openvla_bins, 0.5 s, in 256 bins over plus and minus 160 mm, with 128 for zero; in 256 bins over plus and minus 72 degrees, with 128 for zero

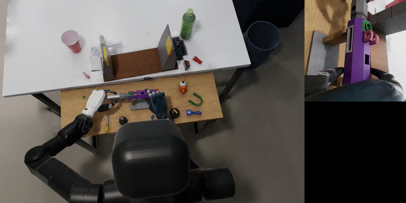R -29 -32 1235, -62 -33 72, -11 -86 -49, 40, tips -20 92 158, -25 152 172, -25 101 110, -42 106 103, -57 111 98. L -178 -23 1232, 85 -9 52, -3 -99 -13, 25, tips 7 93 165, 4 134 179, 26 102 112, 42 102 104, 58 110 101. Camera 1219, -1 -33 -95

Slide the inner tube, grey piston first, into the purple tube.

128 128 128 128 128 128 0 128 128 128 128 128 128 128 128 128 128 128 128 128 128 128 133 128 128 128 128 128 0 128 128 128 128 128 128 128 128 128 128 128 128 128 128 128
